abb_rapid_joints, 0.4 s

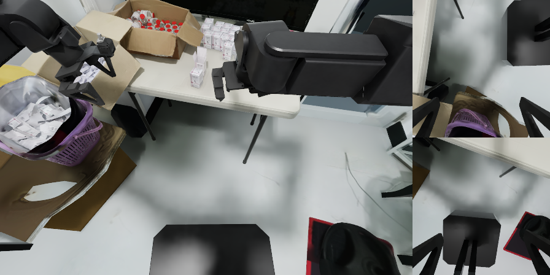R joints -71 22 88 -108 -71 -78 77, 543 -62 240, 23 3 -97, 13 -99 0, 99. L joints 62 -48 -61 68 70 -76 -71, 573 286 241, -1 -33 -95, -100 3 0, 99. Torso joints 40. Base. Camera 220 25 591, 49 0 -87, -1 -100 0
T_ROB_R: MoveAbsJ [-70.6,21.9,88.5,-108.0,-71.2,-78.2,76.8], vmax, fine, tool0;
T_ROB_R: g_MoveTo 98.7;
T_ROB_L: MoveAbsJ [61.9,-47.9,-60.9,68.3,70.4,-76.3,-71.2], vmax, fine, tool0;
T_ROB_L: g_MoveTo 99.1;
Set_torso [40.0];
Set_base [0.0,0.0,0.0];

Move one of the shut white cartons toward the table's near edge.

Set_base [19.3,4.9,-0.8];
